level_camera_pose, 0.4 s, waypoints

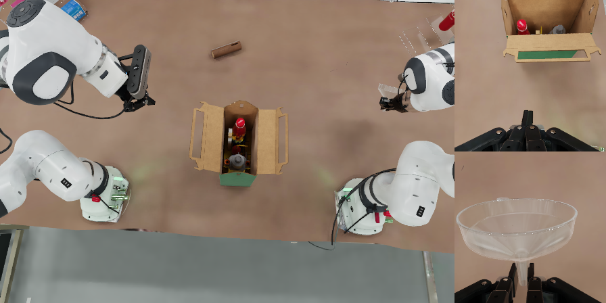R 669 1014 470, 6 95 30, 97 2 -25, 16. L -217 701 340, 34 94 -1, -6 0 -100, 0. Camera 1114, 1 96 26, 100 -1 0
R667754367506595530597502475016 L446675335534594499494500400000

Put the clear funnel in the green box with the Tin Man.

R669743368509594533597500475000 L446675335534594499495500400000
